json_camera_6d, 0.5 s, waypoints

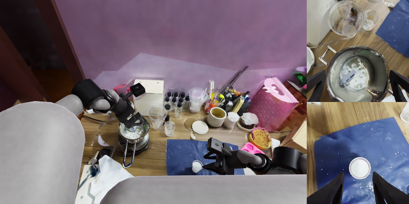R 203 232 582, -64 36 68, 33 -67 66, 39. L -75 53 614, 46 38 80, 55 59 -59, 89. Base. Camera 685, -1 -70 -71
{"right": {"position": [0.203, 0.232, 0.582], "rotation": [-0.694, -0.649, -0.310, 0.333, -0.672, 0.661], "gripper": 0.039}, "left": {"position": [-0.075, 0.053, 0.614], "rotation": [0.699, -0.713, -0.059, 0.550, 0.588, -0.594], "gripper": 0.089}, "base": [0.000, 0.000, 0.000]}

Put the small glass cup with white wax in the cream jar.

{"right": {"position": [0.220, 0.243, 0.582], "rotation": [-0.681, -0.659, -0.320, 0.339, -0.670, 0.661], "gripper": 0.040}, "left": {"position": [-0.053, 0.052, 0.614], "rotation": [0.712, -0.702, -0.031, 0.551, 0.585, -0.595], "gripper": 0.089}, "base": [0.000, 0.000, 0.000]}
